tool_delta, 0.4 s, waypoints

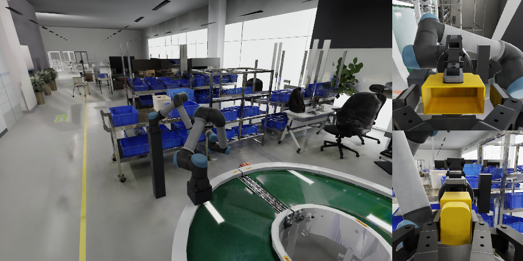R 81 741 1951, -27 0 96, 96 0 27, 30. L 78 740 1957, 27 0 -96, 0 -100 0, 85. Camera 1084, 0 37 93, 100 0 0

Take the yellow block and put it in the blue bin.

R500500500500500500470 L501499500501500500448
